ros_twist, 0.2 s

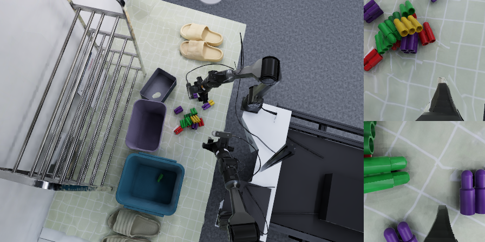R 281 -272 37, 27 1 -96, 48 -87 12, 56. L 146 -34 130, 27 -55 -79, -96 -18 -21, 44. Camera 239 219 1309, 6 -25 -97, -97 -26 0

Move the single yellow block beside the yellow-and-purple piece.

right_twist: {linear: {x: -0.051, y: 0.108, z: 0.072}, angular: {x: 0.79, y: 0.23, z: -1.37}}
right_gripper: {position: 0.057}
left_twist: {linear: {x: 0.000, y: 0.000, z: 0.000}, angular: {x: 0.00, y: 0.00, z: 0.00}}
left_gripper: {position: 0.045}
